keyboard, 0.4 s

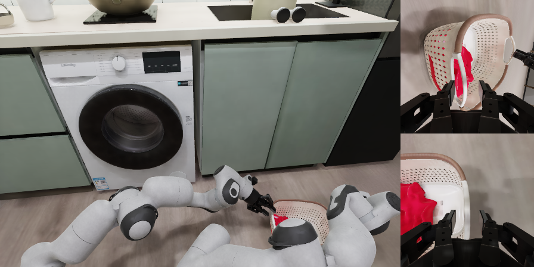R 641 970 572, -7 94 33, 98 12 -13, 35. L 330 969 625, 75 62 -24, 61 -78 -9, 36. Camera 1157, 0 62 78, 100 0 0

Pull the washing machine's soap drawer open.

R> a13 r63 w6 i3 x1 L> a87 r47 w20 i5 q3 j2 x7
